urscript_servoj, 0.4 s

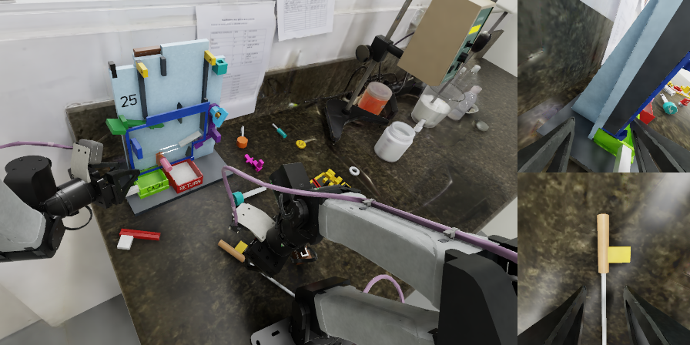R joints -5 61 21 -41 -15 -36, 163 -201 38, 19 24 -95, 55 -83 -10, 40. L joints -13 132 50 67 45 -10, 439 5 62, 51 -84 -18, -77 -54 34, 60. Camera -34 6 597, 54 -41 -74, -41 -89 20
servoj([-0.0868, 1.0596, 0.3749, -0.7123, -0.2542, -0.6313]) # right
rq_move(141) # right
servoj([-0.2349, 2.3055, 0.8775, 1.1731, 0.7787, -0.1686]) # left
rq_move(84) # left

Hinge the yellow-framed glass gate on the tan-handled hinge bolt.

servoj([-0.0547, 1.1229, 0.3386, -0.5869, -0.2496, -0.5931]) # right
rq_move(139) # right
rq_move(85) # left
